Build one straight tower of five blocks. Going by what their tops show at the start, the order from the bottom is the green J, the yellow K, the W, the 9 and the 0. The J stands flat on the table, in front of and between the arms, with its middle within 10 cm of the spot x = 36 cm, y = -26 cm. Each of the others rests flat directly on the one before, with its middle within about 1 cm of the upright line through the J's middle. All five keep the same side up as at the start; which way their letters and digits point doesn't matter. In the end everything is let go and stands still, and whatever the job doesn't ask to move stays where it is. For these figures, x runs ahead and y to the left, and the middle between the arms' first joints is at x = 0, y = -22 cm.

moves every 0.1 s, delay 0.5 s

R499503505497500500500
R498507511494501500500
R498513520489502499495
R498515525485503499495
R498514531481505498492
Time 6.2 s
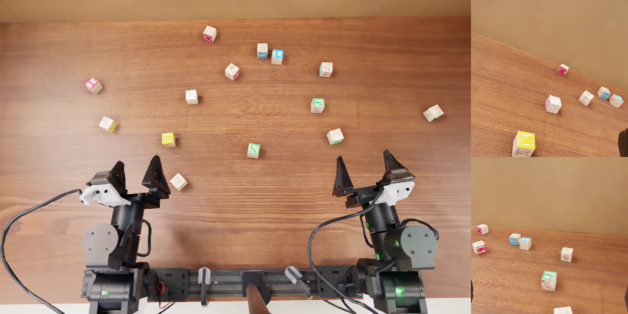C572 R563646300485503599599502515095 L442654297505513599593462500095

R498504536482505498494
R497501543481506498490
R497504548479507499493
R495508553475508499489
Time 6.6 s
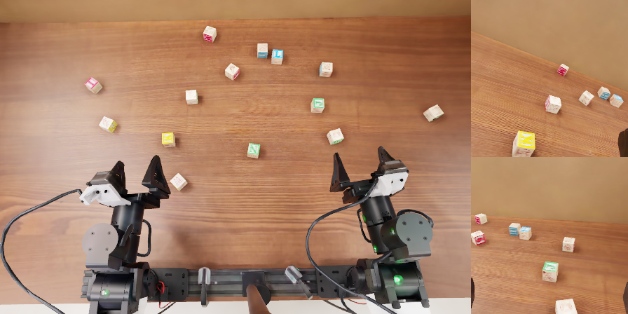C572 R562652304485514598599503514092 L442654297505513599593462500095

R494511556473508499492
R493511558474508499490
R492508560476508499494
R492508557478508499500
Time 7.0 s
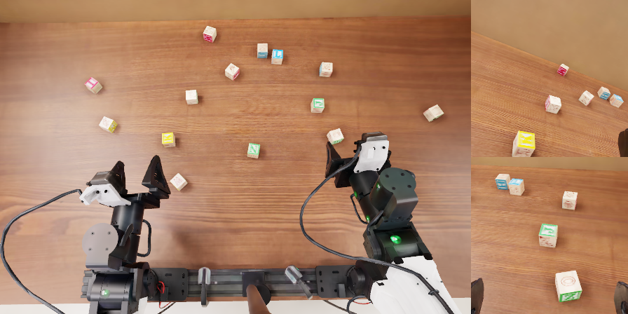C572 R561663315489543589599503511080 L442654297505513599593462500095

R492508554479507499500
R493504544486506500500
R493500537493505500500
R495496524498503500500
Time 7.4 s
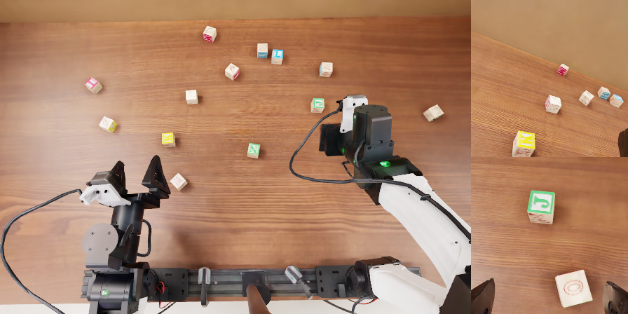C572 R560675329496577564600502503067 L442654297505513599593462500095

R496493518
R497493512503502500500
R497494511503502500500
R497494511503501500500
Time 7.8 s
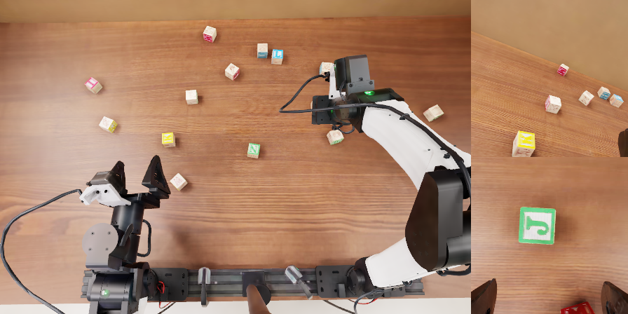C572 R558682341501592539600500498065 L442654297505513599593462500095

R497494511
R497495509
R498497506
R499499504
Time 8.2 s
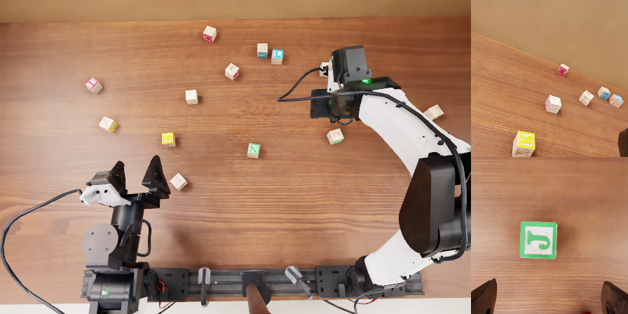C572 R558682344501593537600500496065 L442654297505513599593462500095

R500499503
R500500502
R500499501
hold
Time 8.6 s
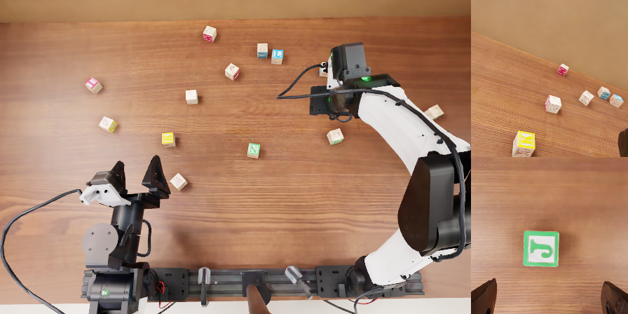C572 R557680346501592539600501496065 L442654297505513599593462500095

hold
hold
R498507503
R497513506
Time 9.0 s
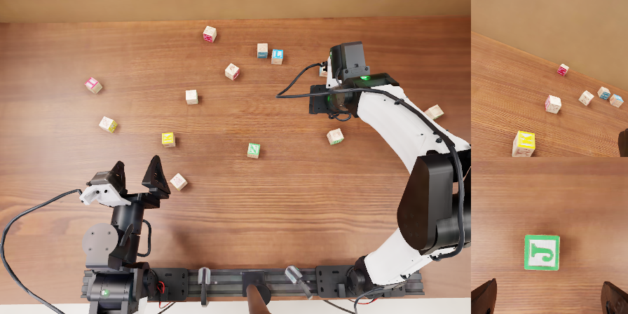C572 R557680346501592539600500495065 L442654297505513599593462500095

R496525509499501500500
R496533510
R497532509
R498528506
R499518504
R500513503
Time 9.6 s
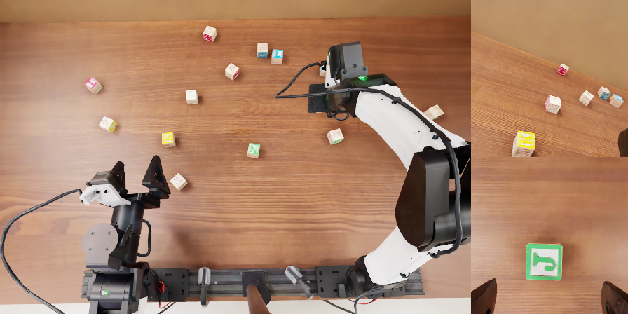C572 R557682348501591540600501495065 L442654297505513599593462500095

R500507501
R500504500
hold
hold
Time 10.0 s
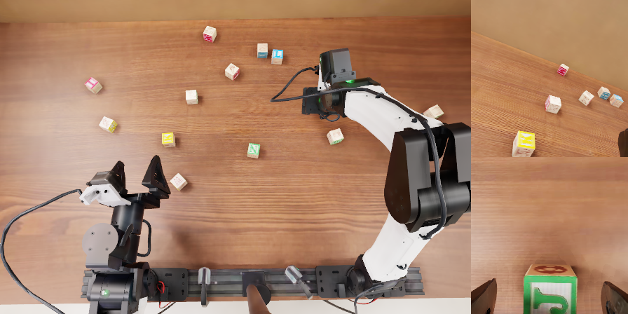C572 R556692352502592540600501495065 L442654297505513599593462500095

hold
R500501500500500500460 L501505504497500501500
R500501500500500500460 L501510508494500502500
R500501500500500500471 L503516513485501504491
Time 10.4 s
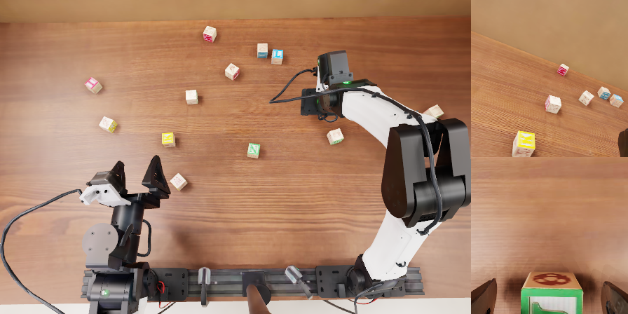C572 R556695352502592539600501495065 L442654297505513599593462500095

R500502499499500500485 L503518515479502507491
R500502499499500500486 L503510517475503509488
R500501499499500500486 L503498520476504511492
R500487498501500500490 L503499522475504512488
R500474498503500501490 L503500523475504513492
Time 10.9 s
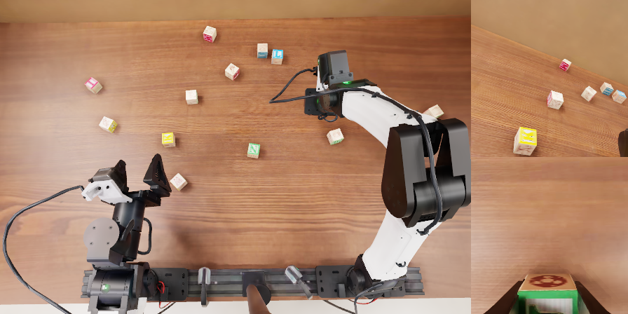C572 R556695353502592540600501495030 L443657298506520598593463502093

R499460493504500501490 L502501523474504513489
R498447490506500501490 L501500525475504513492
R486446488507500501490 L501500527477504512500
R474455483506500501490 L501503528479504511500
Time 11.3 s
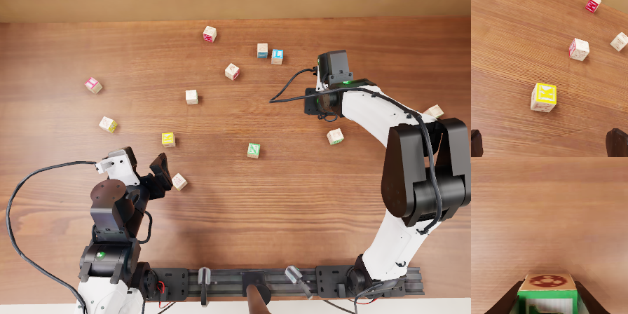C572 R556695353502592540600501495030 L444668302506555584595472511077

R455476476503501501490 L501502526485504509500
R444489470 L502501524491503507500
R440498467500503501490 L501495518498502505500
R444503465499505500490 L501492513501502503500
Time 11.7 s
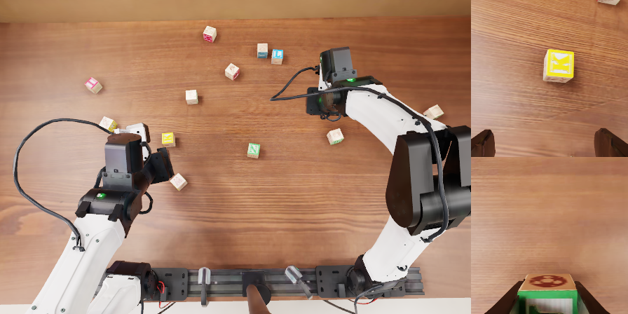C572 R555688350502592539600500495030 L445674306502584555598488515064

R457505471498507500490 L501489510503502502500
R467508477498507499490 L501489510503502502500
R480509486498507499490 L501490509503501502500
R486507492499506499490 L501490509503501502500
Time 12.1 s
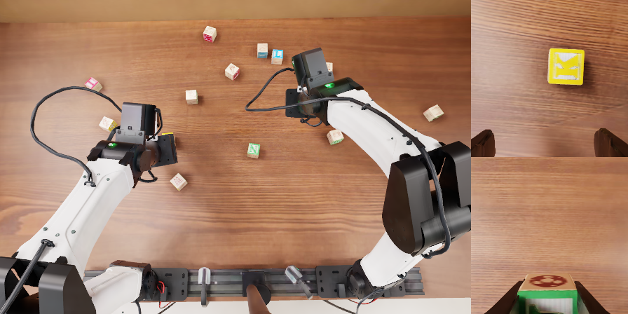C572 R537681344499591542600501499030 L445678312496593536599499514064

R495502497500505499490 L501492508
R500499500501503499490 L500496504
R503498501 L500498502
R503497501
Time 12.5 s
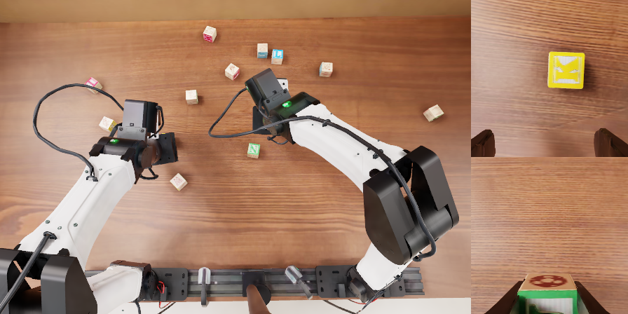C572 R521683335500592540600501498029 L445678312496594535599500514064

R502497500
R502497500
R502498500
R501498500
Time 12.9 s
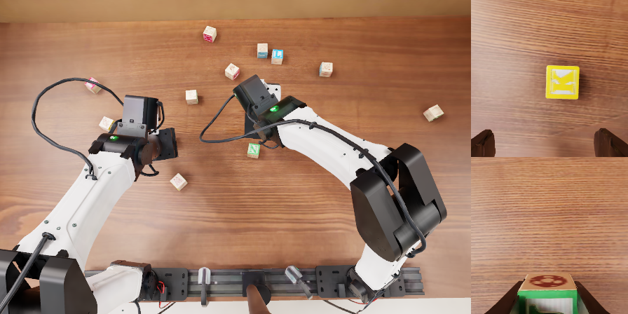C572 R517686333502592539600501494029 L445676314494593537599501513064

R501498500
R500498500
R500498500
R500498500
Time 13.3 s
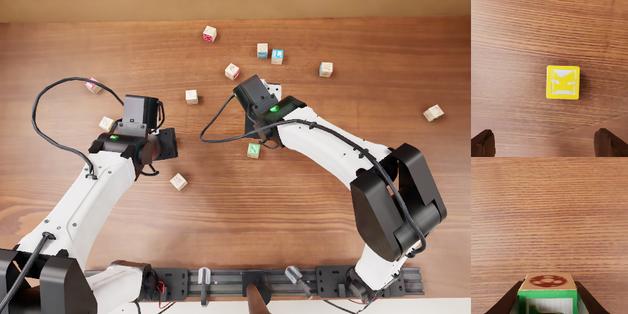C572 R518685333503592539600500493029 L445676314494593537599501513064

R500498500
R500498500
R500498500
R500498500
R500501505 L501508504
R501505510500501500490 L502515508
R501510515 L503527514500501500500
R503518516499502500490 L503534516
R505524513 L502536512
R505524511 L501534507497502500500
R504521508 L501526503
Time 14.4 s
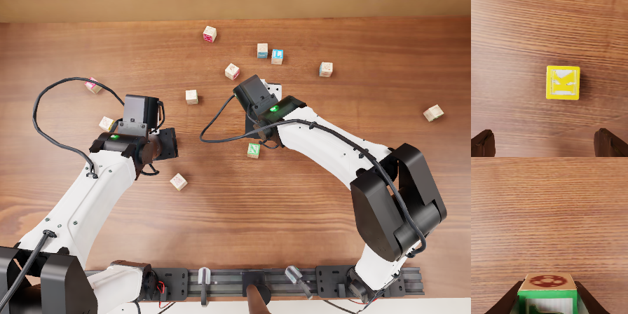C572 R518685333503592539600500493029 L446677315494593537599501513064

R503519506 L500520501
R503518504 L500512498
R504518502 L500508497
R505516500 L499505497
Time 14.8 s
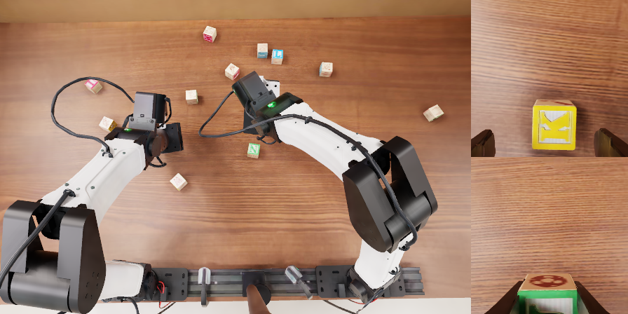C572 R517688337503592540600500492029 L447686323494592539599501512064

R505515499 L499505497
R505514499 L500505496
R505514499 L499505496
R505514499 L499506495
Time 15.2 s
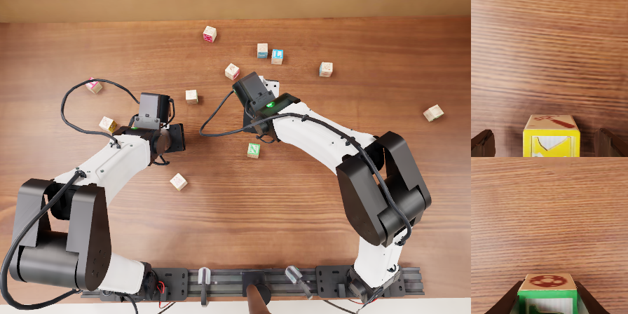C572 R517690339503591541600501491029 L447691324494593537599502511064

R505514499 L499506494
R505512498 L499505495
R503508497 L500503497
R501505497 L500501499
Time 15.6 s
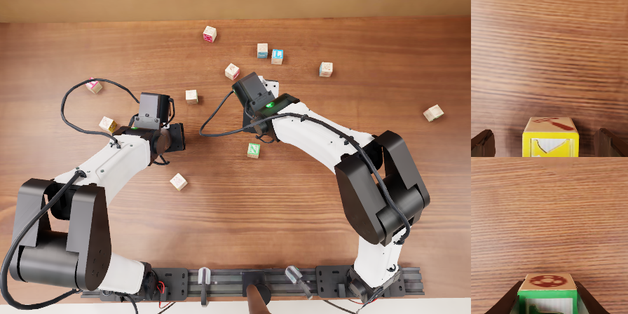C572 R517691339503591541600501491029 L447690325494592538599502511064

R501504496
R501505496
R501504497
R501502498
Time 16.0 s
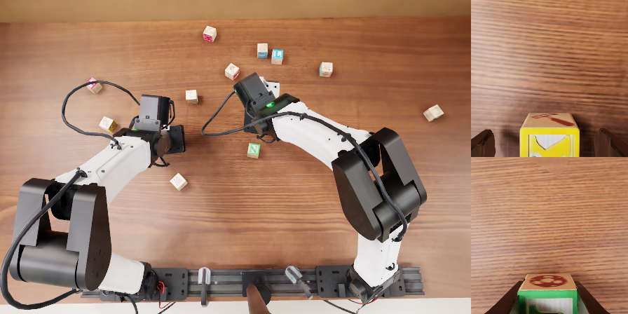C572 R518693340504591540600500491029 L447692324495593537599501510064

hold
hold
hold
hold
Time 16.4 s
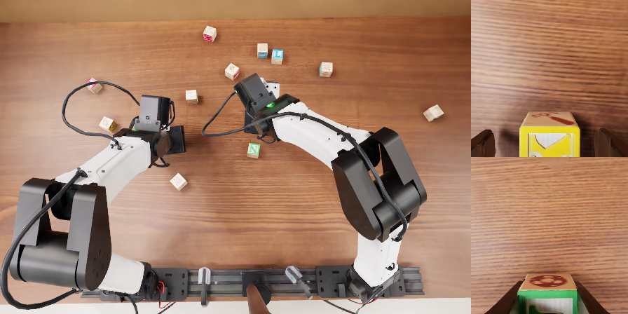C572 R518694339503592539600500492029 L447692323495593537599501510064

R500499500500500500528 L500500500500499500460
R500499500500500500528 L500500500500499500460
R500499500500500500518 L500500500500499500471
L500500500500499500485
L499500500500499499486
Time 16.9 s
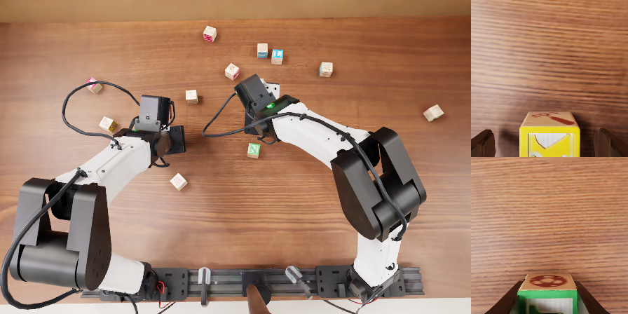C572 R518694339503592539600500492029 L447692323495593537599501510064

L499500500500499500486
hold
R500500500
R499485499502500501500
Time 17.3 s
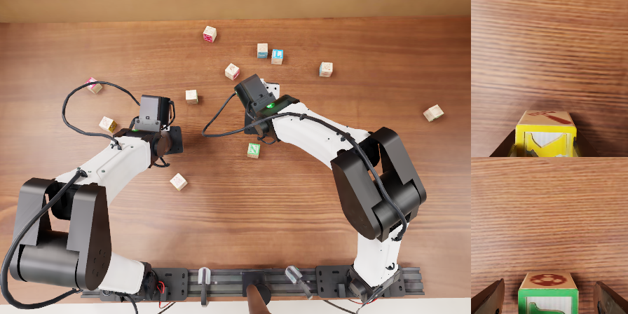C572 R518694339503592539600500492056 L447692323495593537599501510029

R498471498504500502500
R499456491505500502500 L500486502503500500490
R498442487507501503500 L500473504505500500490
R508445471507499503500 L502458504505500500490
R515456456506496503500 L505444509507500499490
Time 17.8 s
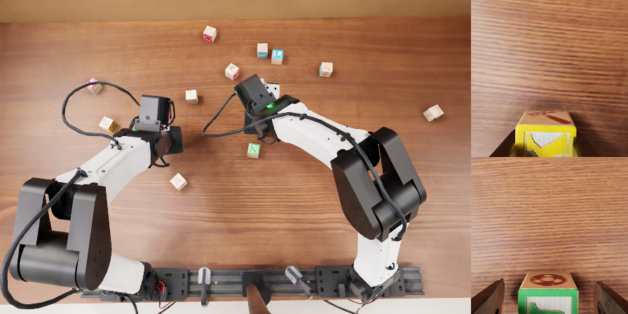C572 R518694339503592539600500492056 L447692323495593537599501511029

R528474438503491500500 L524443518510501499490
R534486432502487500500 L544449521510501499490
R535493430501482500500 L568462517508503499490
R532495433501480500500 L578469517507502498490
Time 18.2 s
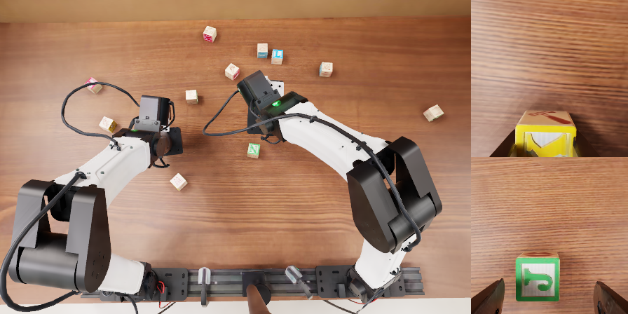C572 R520685335503592540600500492056 L447691321495594534599501511029

R526496444501478500500 L583480517504502499490
R522498452500478500500 L583487515502501500490
R515500466499482500500 L581489515502501500490
R510501476499485500500 L580488515503501500490
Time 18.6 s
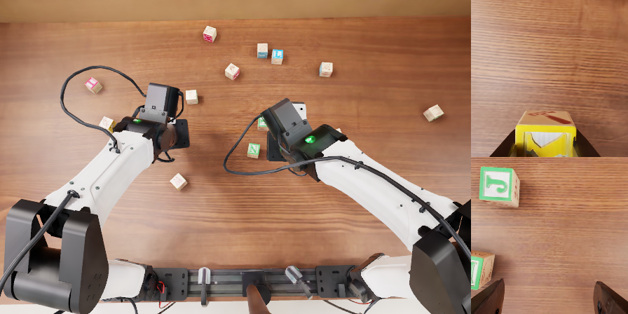C572 R529679317501591541600500497056 L453680323496593536600501509029

R503500487500490500500 L569489514503501500490
R500500493500493500500 L559491513503501500490
R498499497500496501500 L541493511503501500490
R499499497 L529495509503500500490
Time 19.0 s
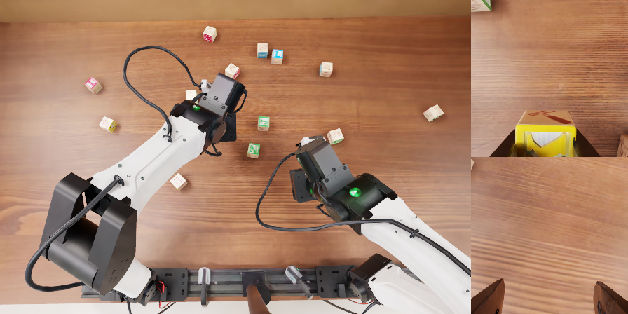C572 R541678295492592539598500519056 L485676326500593537600500499029

R499499497 L516494506
R499499498 L509492505
R499498498 L505491504
L505490505
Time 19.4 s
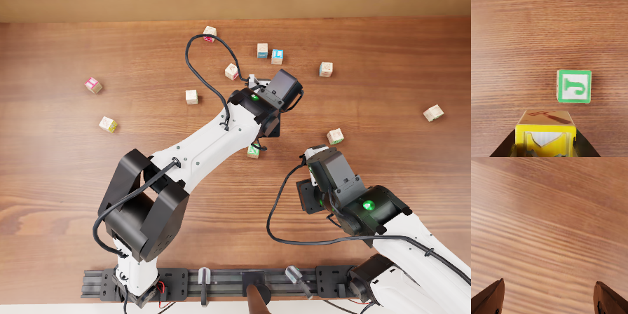C572 R542679291490592538596499528056 L508676329501594535600501495029

L505491504
L505491504
L504493503
L502496501
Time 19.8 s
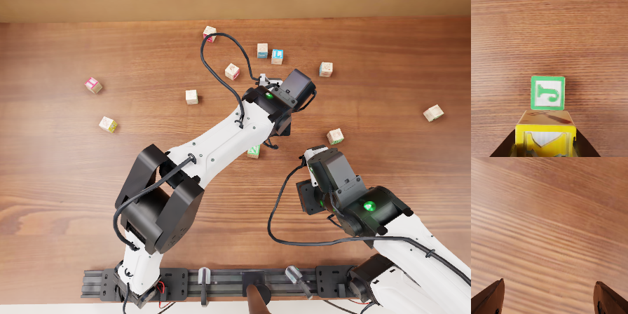C572 R542679291489592538596500529056 L512677330501594535600501495029

hold
hold
hold
L499504505500502500490
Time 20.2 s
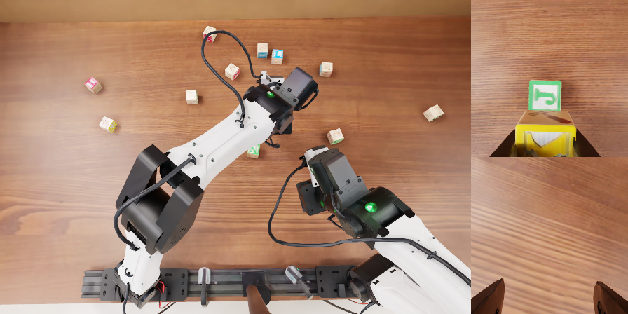C572 R542678291488592538596500529056 L513675331501593537600501495029

L497509510
L496515513499504500490
L496517514499505500490
L495517512499504499490
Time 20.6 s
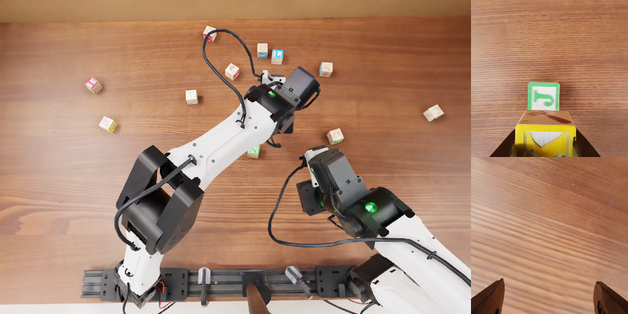C572 R542678291488592538596500529056 L513675331501593538600501495029

L495516509
L495515504
L494517500
L492516498497501501490
L492515497497501501490
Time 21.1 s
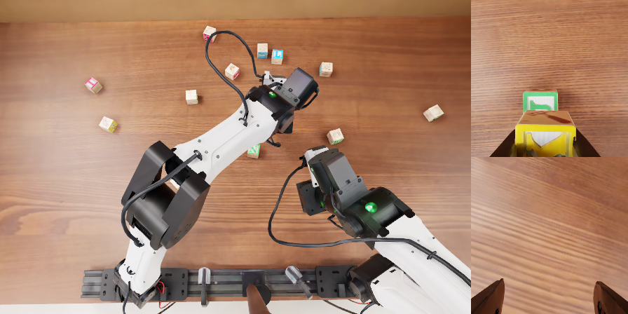C572 R542678291488592538596500529056 L514679333501593538600502492029

L492513497497500501490
L492512498497500501490
L492511498497500501490
L492511498
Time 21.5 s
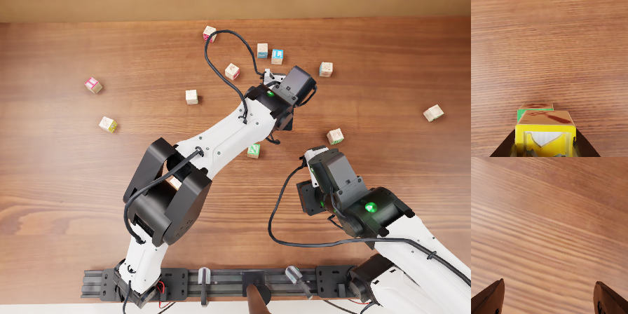C572 R542678291488592538596500529056 L515680336503592540600500491029

L493509498
L496506499
L499502499
hold
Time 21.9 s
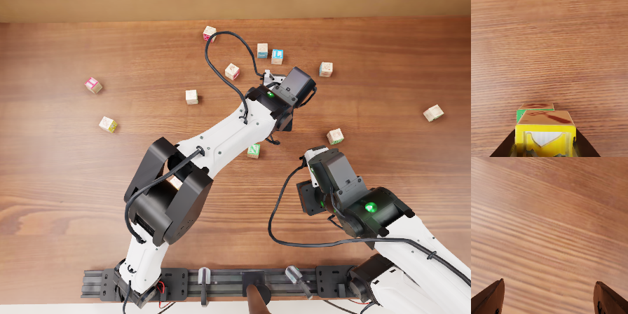C572 R542678291488592538596500529056 L515681336503592539600501491029

hold
hold
hold
L500499500500500500536
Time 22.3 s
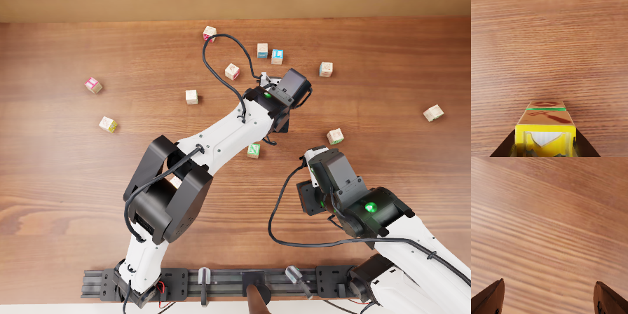C572 R542678291488592538596500529056 L513683335502593537600502491029

L500500500500500500536
L500499500500500500522
hold
hold
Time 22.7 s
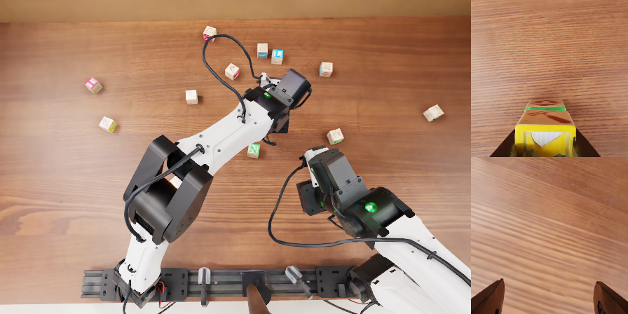C572 R542678291488592538596500529056 L513683335502593537600501491029

hold
L500499500
L500500500
L500485499502500499500
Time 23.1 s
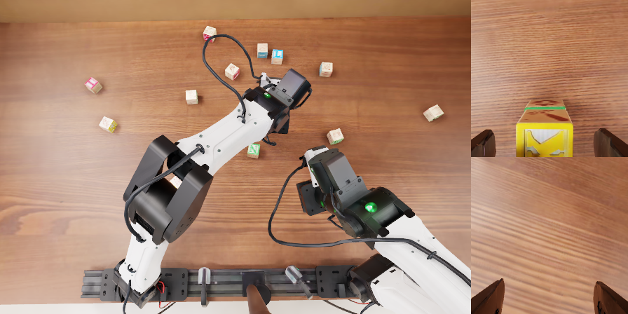C572 R542678291488592538596500529056 L513683335502593537600501491063

L501469497504500497500
R493501501500499500500 L498453491504500497500
R486501501500498500500 L496437486505500496500
R466502502500495500500 L483436491507500495500
R450502505501493500500 L471445497507499495500
R432498510502492501500 L448466501504499498500
R421493515504492502500 L428483508502498500500
R414493515504492503506 L418492512502498500500
R413495514504491502506 L419493513503500499500
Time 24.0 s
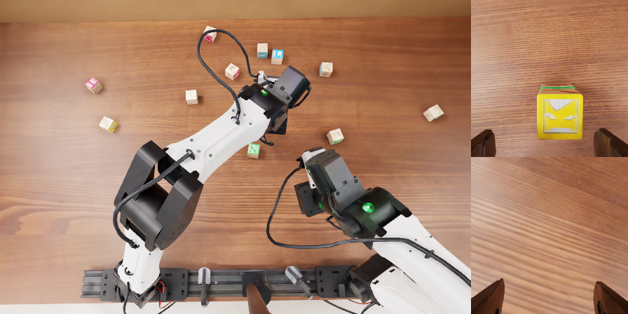C572 R540679290487592536595500532056 L510675332502593536600502491063

R411496513504491502500 L421496512503502499500
R410496513504490503500 L423499511502503500500
R412496512504490503500 L426502510501503500500
R414497512504489503500 L429503510501504500500
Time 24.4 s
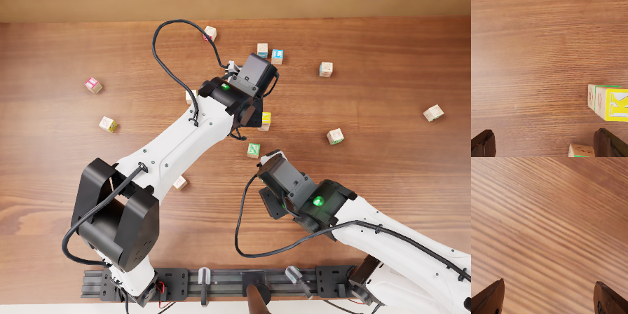C572 R518682289483594531589500546058 L491668333501592539600501496063

R426498509503489502500 L441501509502504500500
R438500506502489501500 L451503508501504500500
R455499504502491501500 L470506505500505499500
R464499502502493502500 L481509504498504499500
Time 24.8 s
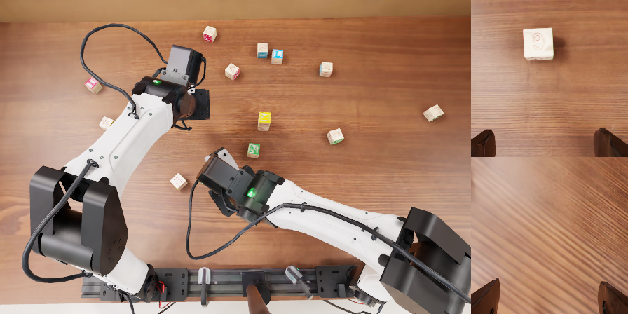C572 R490684292479593529581500558062 L461672338498593538600501502063

R477498500501495501500 L493506504499504499500
R483499500501496501500 L500501505501503499500
R487499500 L502496505502503499500
R488499500 L502495505
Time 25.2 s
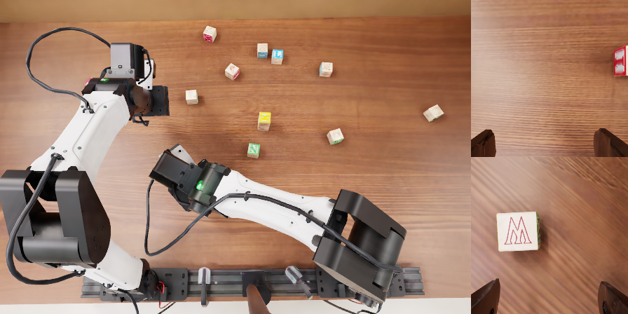C572 R468684295475593528575500566062 L439674341497592538600502504063

R488500500 L502495505
R488499500 L501495505
R491500499 L501495505
R494499499 L500495505
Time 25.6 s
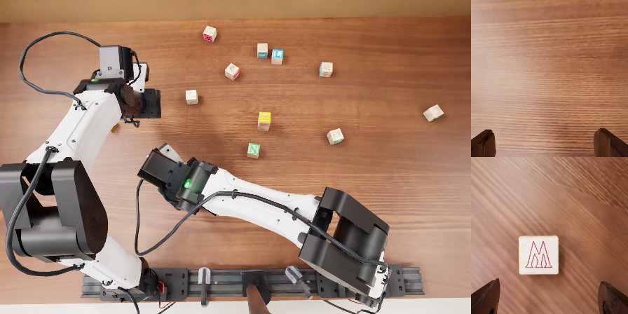C572 R464684295474592528573500569062 L435677341498593536600502502063

R497499500 L500495505
R498500501 L500496504
L500497503
hold
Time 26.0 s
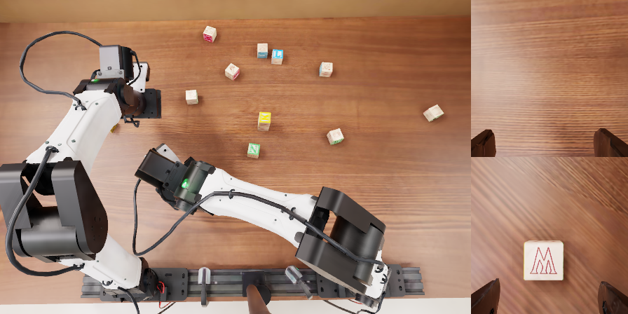C572 R462684295473592528572499569062 L435677341499593536600501500063

hold
hold
hold
hold
